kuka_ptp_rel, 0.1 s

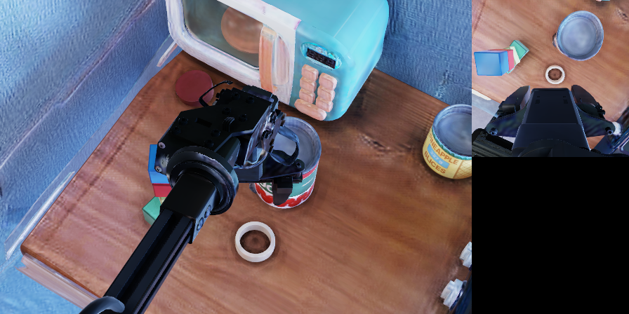R joints 10 11 9 1 63 -24, 345 66 131, 8 3 -100, 54 -84 2, 51. Camera 94 -88 781, 37 24 -89, 55 -84 0

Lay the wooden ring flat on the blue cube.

PTP_REL {A1 0.00, A2 0.67, A3 1.34, A4 0.19, A5 -3.04, A6 -0.12}
GRIP(51.8)
